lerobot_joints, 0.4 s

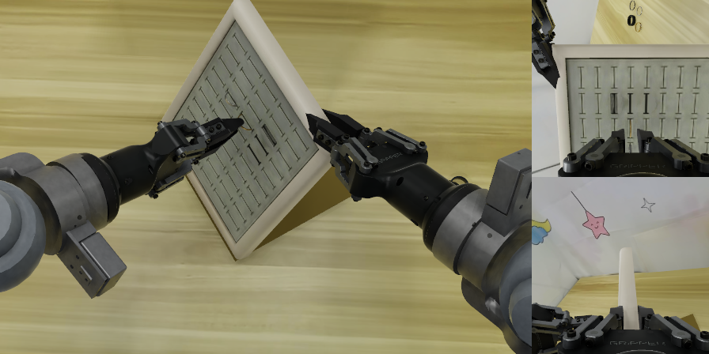R joints -65 46 -8 127 70 -22 18, 415 12 202, 63 68 -37, 48 -72 -51, 16. L joints 78 -28 -7 -123 46 -7 21, 417 95 145, 56 -65 -51, -30 41 -86, 15. Camera 97 40 1000, 30 2 -95, 6 -100 0
{"right_j1.pos": -65.2, "right_j2.pos": 46.3, "right_j3.pos": -8.1, "right_j4.pos": 126.8, "right_j5.pos": 70.3, "right_j6.pos": -22.4, "right_j7.pos": 17.7, "right_grip.pos": 16, "left_j1.pos": 77.9, "left_j2.pos": -28.3, "left_j3.pos": -6.8, "left_j4.pos": -122.7, "left_j5.pos": 46.4, "left_j6.pos": -6.9, "left_j7.pos": 21.3, "left_grip.pos": 15}

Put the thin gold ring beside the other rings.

{"right_j1.pos": -65.2, "right_j2.pos": 46.3, "right_j3.pos": -8.1, "right_j4.pos": 126.8, "right_j5.pos": 70.3, "right_j6.pos": -22.4, "right_j7.pos": 17.7, "right_grip.pos": 0, "left_j1.pos": 76.6, "left_j2.pos": -29.8, "left_j3.pos": -5.7, "left_j4.pos": -121.8, "left_j5.pos": 47.4, "left_j6.pos": -7.1, "left_j7.pos": 21.8, "left_grip.pos": 0}
